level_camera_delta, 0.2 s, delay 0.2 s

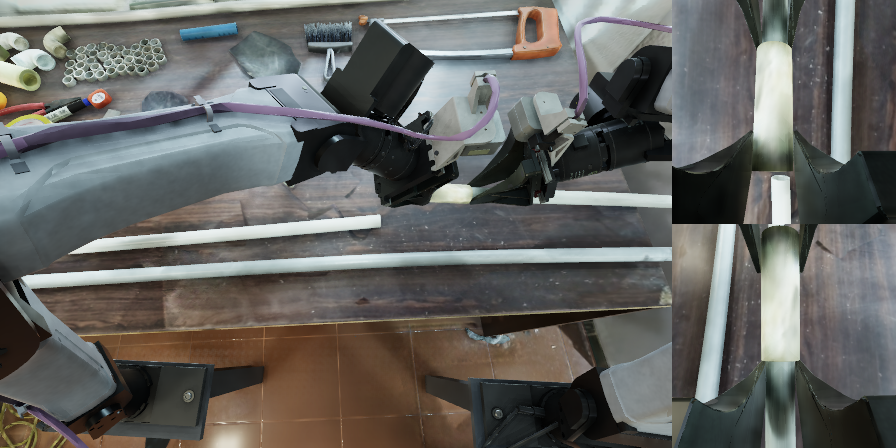R 190 449 226, -90 42 -6, -6 1 100, 21. L 110 432 222, 76 65 3, 5 -1 -100, 28. Camera 540, -3 93 37, 100 3 0

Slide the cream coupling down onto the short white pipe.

R498500499500499500479 L499501501500499501520
